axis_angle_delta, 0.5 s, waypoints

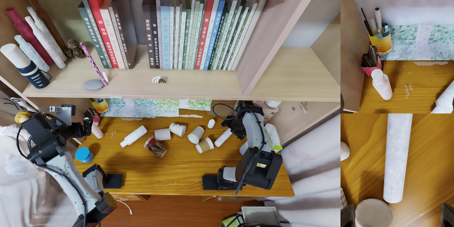R 241 -366 139, 14 -1 -99, -65 -75 -9, 79. L 191 357 317, 83 1 -57, 0 -100 -1, 98. Camera -150 -37 911, 54 0 -84, 1 -100 1

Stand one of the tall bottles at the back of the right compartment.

right position: 1.5 0.8 -0.8; rotation: 0.11 0.81 -0.58 9.5; gripper: 7.8
